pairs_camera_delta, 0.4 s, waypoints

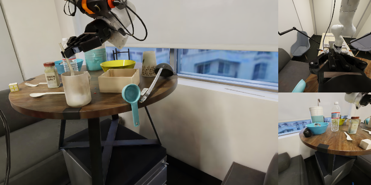R -206 -114 488, -48 64 -60, -85 -16 51, 10. Camera 226, -5 -93 -36

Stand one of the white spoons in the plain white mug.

position x=-3 y=+25 z=+14 rotation rx=+1.0 ry=+1.9 rz=-0.8 grip=-10
